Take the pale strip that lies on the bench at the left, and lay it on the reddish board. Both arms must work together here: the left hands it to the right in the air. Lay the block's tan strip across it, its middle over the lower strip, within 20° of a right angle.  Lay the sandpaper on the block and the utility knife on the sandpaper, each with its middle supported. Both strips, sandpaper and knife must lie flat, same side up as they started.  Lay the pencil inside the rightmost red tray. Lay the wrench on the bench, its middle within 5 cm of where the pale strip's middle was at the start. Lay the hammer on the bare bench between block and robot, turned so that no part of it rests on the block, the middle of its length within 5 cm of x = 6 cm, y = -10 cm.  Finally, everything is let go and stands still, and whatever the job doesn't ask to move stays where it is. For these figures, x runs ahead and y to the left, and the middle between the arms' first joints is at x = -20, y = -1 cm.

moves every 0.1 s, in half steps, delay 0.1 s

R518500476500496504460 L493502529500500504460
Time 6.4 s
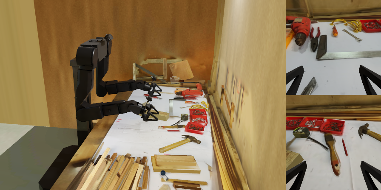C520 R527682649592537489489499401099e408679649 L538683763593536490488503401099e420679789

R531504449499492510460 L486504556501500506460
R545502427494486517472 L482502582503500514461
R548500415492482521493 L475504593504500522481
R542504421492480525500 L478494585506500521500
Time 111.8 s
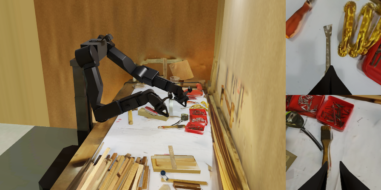C520 R541678641561579504508499400021e439670631 L583697727544586525546502411000e504634752

L508488499
L504494500
hold
hold
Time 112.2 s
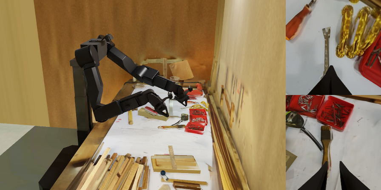C520 R541678641561579504508499400021e439670631 L583696727545586525546501411000e504634753

hold
L501502514500498500540
L501504526500498500540
L501504528500498500536
L499518528502498502515
L493530515
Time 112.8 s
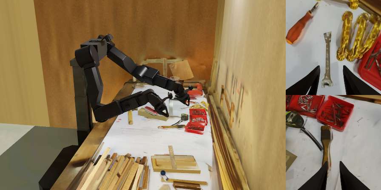C520 R541678641561579504508499400021e439670631 L585694730547585524546499411043e505634755

L489534507
L485532512501498506500
L486532501
L486536499
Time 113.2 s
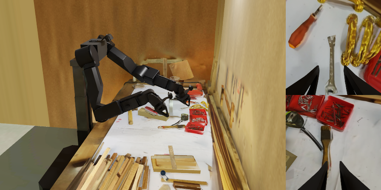C520 R541678641561579504508499400021e439670631 L586696731548585524546499411043e504634755

L482540502501498506500
L482534498501498506500
L481528496501500506500
L484524498499500506500
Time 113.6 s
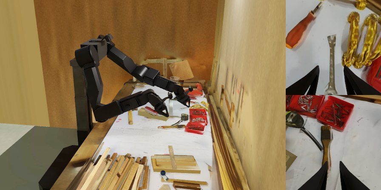C520 R541678641561579504508499400021e439670631 L586698731547585525547500412043e504634754

L486522497
L486522499
L484522500
L486518499
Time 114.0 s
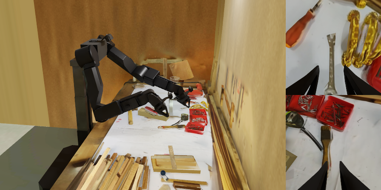C520 R541678641561579504508499400021e439670631 L586699731547585525547500412043e504635754

L488516497
L494510499
L498504498
hold
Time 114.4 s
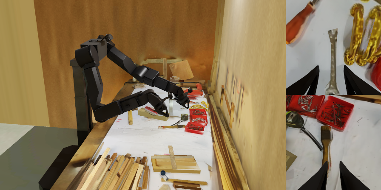C520 R541678641561579504508499400021e439670631 L584701731545586525547500412043e504635754

hold
L498502498500500500460
L498502498500500500460
L500502502500500500471
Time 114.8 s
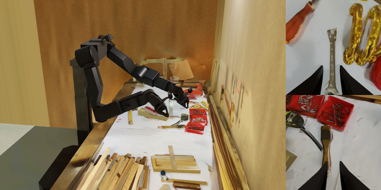C520 R541678641561579504508499400021e439670631 L584701731545586525547500412025e504635754

L500502502502500500476
L500502502500500500476
L498502502500500502476
hold
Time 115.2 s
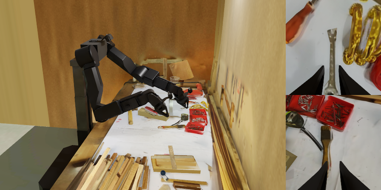C520 R541678641561579504508499400021e439670631 L584701731546585525547500412025e504635753

hold
L500502504
L500502504
L498502504
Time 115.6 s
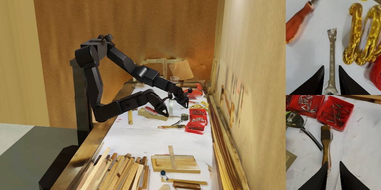C520 R541678641561579504508499400021e439670631 L584701731545586524547500412025e504635753

hold
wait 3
L498484502
L498466500
L501440506501504494490
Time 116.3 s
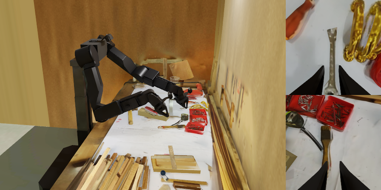C520 R541678641561579504508499400021e439670631 L581699730540589524548502412025e504635757

L506416517503506490490
L499414528501512488490
L489420529501516486490
L474442537501518488490
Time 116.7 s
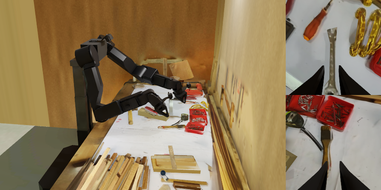C520 R541678641561579504508499400021e439670631 L577688738541588523545502411025e503637771

L464456540501518490490
L460464542501518490490
L458470542501518490490
L457476547501518492490
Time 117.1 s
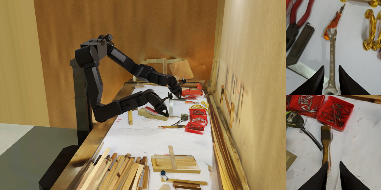C520 R541678641561579504508499400021e439670631 L569685748544588519537501407025e499639789

L455480547499518492490
L457480551499518492490e452516585
L457482551499520492490e448516582
L459484552497516494490
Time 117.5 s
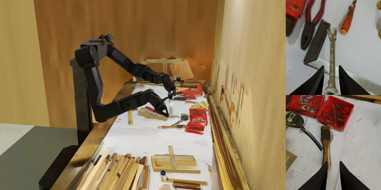C520 R541678641561579504508499400021e439670631 L560685758546587516528502404025e492640803

L466478560497516494490
L470474561497516492490
L470478563497516492490
L470482563497516494490
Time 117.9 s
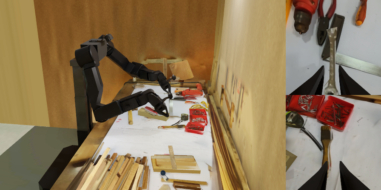C520 R541678641561579504508499400021e439670631 L552686772547588509516502401025e481640820

L474478565497514494490
L477476567499514492490
L479476569499514492490
L479480569499514494490
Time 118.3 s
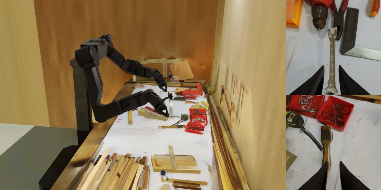C520 R541678641561579504508499400021e439670631 L547686785548588503506500400025e469636833

L483478572499512492490
L485478572499512494490e441468550
L485482574501512494490
L487488572499510494490
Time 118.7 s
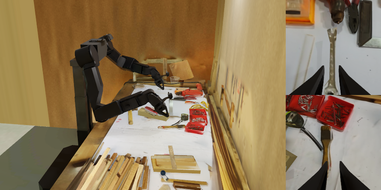C520 R541678641561579504508499400021e439670631 L543685798549587497496498400025e459630843

L486494580504508496490
L489504586504506496490
L490510577502506496490
L495506553
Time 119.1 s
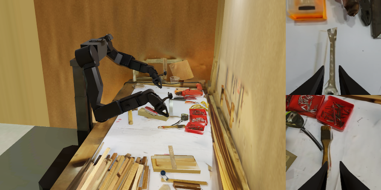C520 R541678641561579504508499400021e439670631 L540688810550587493490498401025e452625848

L498512540
L503516526501502494490
L495524531
L498512524
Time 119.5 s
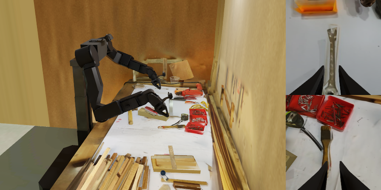C520 R541678641561579504508499400021e439670631 L538694817549587495490499400025e450623849

L503508514
L507508505
L502512502
L502512498
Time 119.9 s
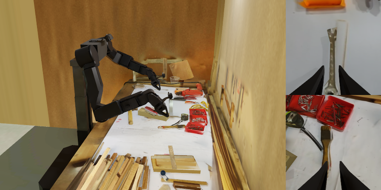C520 R541678641561579504508499400021e439670631 L539696820550586496492500400025e449624849

L504510496
L503510492
L503512490
L503514488
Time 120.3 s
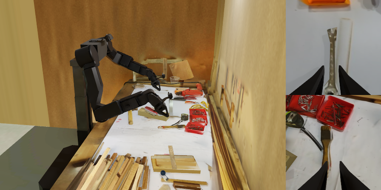C520 R541678641561579504508499400021e439670631 L539697820550586496492500400025e449624849

L503512488
L503504488
L503500490
L503498490
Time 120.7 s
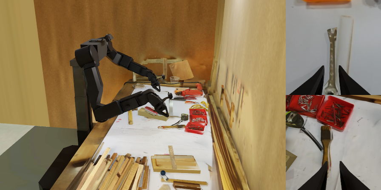C520 R541678641561579504508499400021e439670631 L539699820550586496492500400025e450625848

L503498490
L503498490
L501498488
L501498490
L501498492
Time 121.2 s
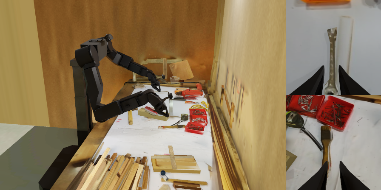C520 R541678641561579504508499400021e439670631 L539699820551586496491501400025e450625848

L501498492
L501498494
L502498496
hold
hold
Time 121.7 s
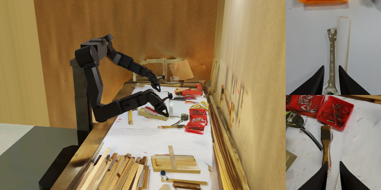C520 R541678641561579504508499400021e439670631 L539699819551586495491500400025e450625848

L500498500500502500518
L500498500500502500518
L500498502500500500516
L500498504
hold
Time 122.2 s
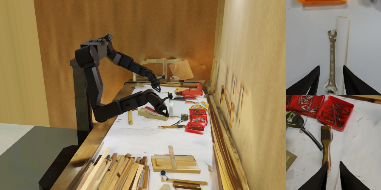C520 R541678641561579504508499400021e439670631 L539699819551586495490500400041e450625848

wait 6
L502474500
L502448500
L498424500
L497410506
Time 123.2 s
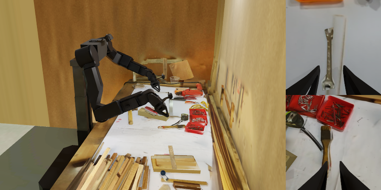C520 R541678641561579504508499400021e439670631 L537692818549587495490499401041e448621850

L489430507
L480458500
L470486501
L472492501
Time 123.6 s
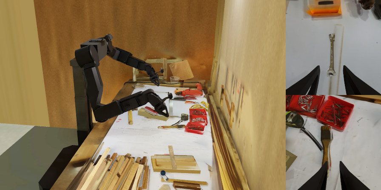C520 R541678641561579504508499400021e439670631 L534685818550586494489500401041e446615853

L483486506
L486486505
L486490505
L484494504
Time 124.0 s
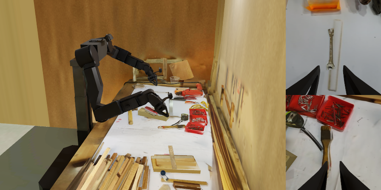C520 R541678641561579504508499400021e439670631 L531684819551586494489500401041e444612854

L482496504
L486494505
L492494505
L499494506
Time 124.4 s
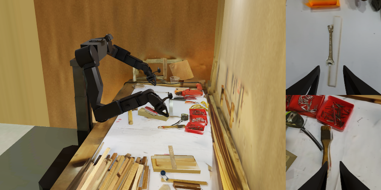C520 R541678641561579504508499400021e439670631 L529684819550586494489500401041e443611855

L500494504
L500494504
L500494504
L498496504
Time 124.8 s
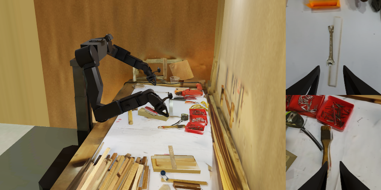C520 R541678641561579504508499400021e439670631 L529683819551586494489500401041e443610855

hold
hold
hold
hold
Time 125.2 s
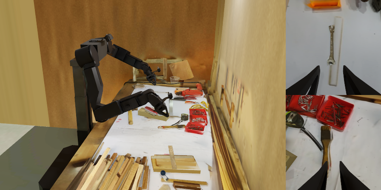C520 R541678641561579504508499400021e439670631 L529683819551586494490500401041e443610855

hold
hold
hold
hold
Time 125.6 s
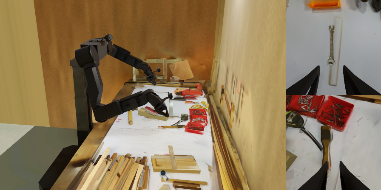C520 R541678641561579504508499400021e439670631 L529683819551586494490500401041e443610855

hold
hold
hold
hold
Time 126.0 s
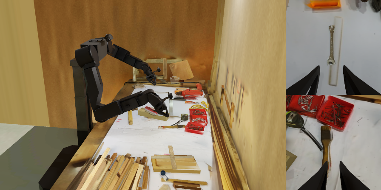C520 R541678641561579504508499400021e439670631 L529683820551586494490500401041e443610855

hold
hold
hold
hold
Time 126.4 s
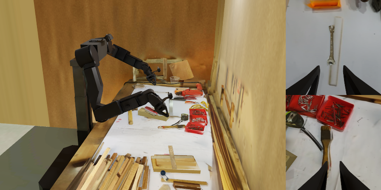C520 R541678641561579504508499400021e439670631 L529683820551586494490500401041e443610855

done
